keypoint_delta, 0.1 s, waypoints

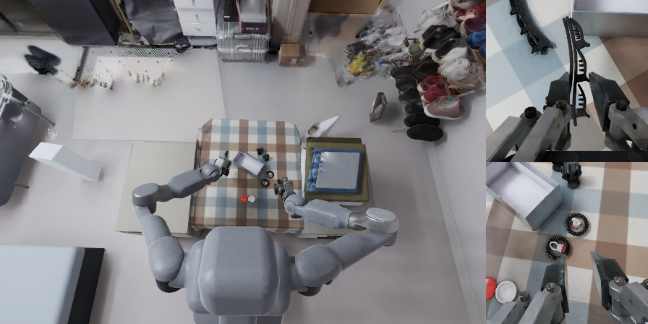R 218 1345 359, -13 82 55, 97 0 23, 25. L -81 1440 484, 24 89 39, 85 0 -52, 20. Camera 1528, 1 94 34, 100 -1 0

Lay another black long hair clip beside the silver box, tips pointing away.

R500500500504500501496500499 L482497541477500521494499501
